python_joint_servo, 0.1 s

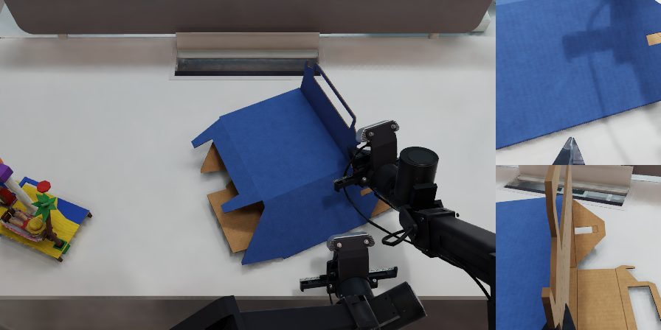R joints 8 106 56 28 -17 -3, 503 -186 117, 83 40 -39, 41 -91 -7, 2. L joints -70 145 111 -27 -64 -59, 331 -151 40, 90 12 -42, 13 -99 0, 0. Camera -3 10 867, 53 1 -85, 1 -100 -1
right.servo_j([0.138, 1.851, 0.969, 0.490, -0.289, -0.052])
right.gripper.move(0.002)
left.servo_j([-1.227, 2.537, 1.935, -0.468, -1.118, -1.035])
left.gripper.move(0.000)

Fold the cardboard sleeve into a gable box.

right.gripper.move(0.000)
left.servo_j([-1.218, 2.588, 1.992, -0.477, -1.149, -1.039])
